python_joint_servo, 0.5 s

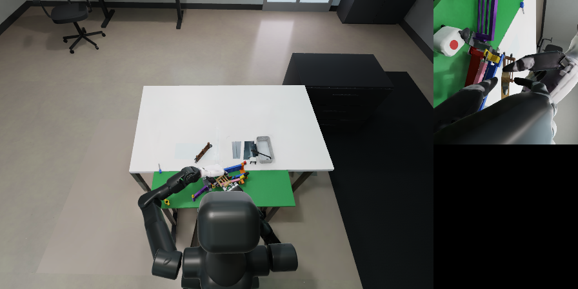R joints -6 -15 27 -34 -85 -5 4, 360 -24 162, 70 55 -46, 26 41 87, 24, tips 2 91 167, 2 134 185, -10 96 122, -27 101 119, -48 106 117. L joints -58 33 -49 -6 4 7 -36, 402 -24 151, -27 -41 -87, 53 -82 22, 53, tips -5 92 166, -4 160 173, 7 110 114, 24 113 115, 42 111 114. Camera -88 40 1249, 56 -3 -83, -4 -100 1
right.servo_j([-0.111, -0.255, 0.479, -0.586, -1.480, -0.093, 0.063])
right.gripper.move(0.024)
right.move_thumb(0.002, 0.091, 0.167)
right.move_index(0.002, 0.134, 0.185)
right.move_middle(-0.010, 0.096, 0.122)
right.move_ring(-0.027, 0.101, 0.119)
right.move_little(-0.048, 0.106, 0.117)
left.servo_j([-1.014, 0.578, -0.860, -0.107, 0.063, 0.126, -0.633])
left.gripper.move(0.053)
left.move_thumb(-0.005, 0.092, 0.166)
left.move_index(-0.004, 0.160, 0.173)
left.move_middle(0.007, 0.110, 0.114)
left.move_ring(0.024, 0.113, 0.115)
left.move_little(0.042, 0.111, 0.114)

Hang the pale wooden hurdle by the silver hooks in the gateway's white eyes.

right.servo_j([-0.133, -0.243, 0.500, -0.526, -1.488, -0.073, 0.023])
right.gripper.move(0.000)
right.move_thumb(0.003, 0.095, 0.165)
right.move_index(0.002, 0.128, 0.183)
left.servo_j([-1.014, 0.578, -0.858, -0.107, 0.063, 0.126, -0.633])
left.gripper.move(0.006)
